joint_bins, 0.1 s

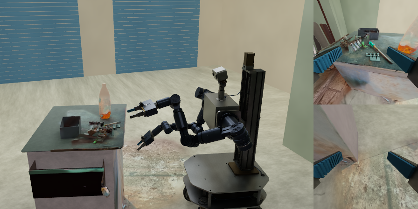R joints 112 -91 74 77 -10 -52 -157, 640 -417 -450, 75 0 -66, -4 -100 -4, 92. L joints -151 -117 134 -84 36 96 -43, 718 183 100, 96 13 -24, 13 -99 0, 92. Torso joints 227. Base. Camera 766 1991 820, -11 -93 -34, -99 12 0

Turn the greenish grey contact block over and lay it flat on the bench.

128 128 128 128 128 128 128 254 128 128 128 128 128 128 128 254 128 131 126 126
